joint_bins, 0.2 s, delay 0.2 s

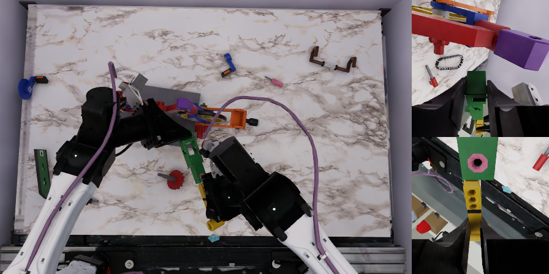R joints 40 99 99 -76 -28 23, 190 -20 213, -16 50 -85, 30 -80 -52, 14. L joints -17 99 79 -23 45 -57, 366 48 207, 29 -82 -49, 17 -46 87, 24. Camera 301 0 853, 8 -1 -100, 0 -100 1

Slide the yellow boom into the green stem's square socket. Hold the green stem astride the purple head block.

128 127 127 129 128 128 0 128 128 128 128 128 128 0
